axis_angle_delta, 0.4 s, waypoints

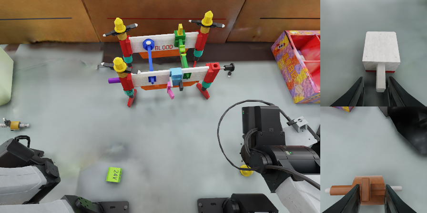R 173 -317 91, 25 -68 -69, -93 -37 2, 33. L 145 474 13, 13 85 -51, 99 -16 -1, 33. Camera 80 6 553, 43 -1 -90, -3 -100 0

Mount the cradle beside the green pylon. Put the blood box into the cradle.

right position: 1.0 -0.4 -1.0; rotation: 0.66 -0.27 0.70 2.3; gripper: 3.3
left position: 0.8 0.6 0.7; rotation: 0.53 -0.35 -0.77 2.2; gripper: 3.3
